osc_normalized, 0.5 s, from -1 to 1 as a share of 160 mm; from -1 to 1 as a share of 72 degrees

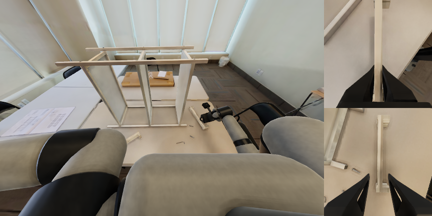R 521 -273 87, 46 15 -87, 30 -95 -1, 46. L 296 380 53, 30 -42 -86, -80 -60 2, 16. Base. Camera 65 60 678, 70 1 -71, 0 -100 0

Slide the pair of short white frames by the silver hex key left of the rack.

[0.036, -0.019, -0.004, 0.009, -0.001, -0.031, -0.02, -0.076, 0.921, 0.047, 0.021, -0.001, 0.352, 1.00, 0.000, 0.000, 0.000]
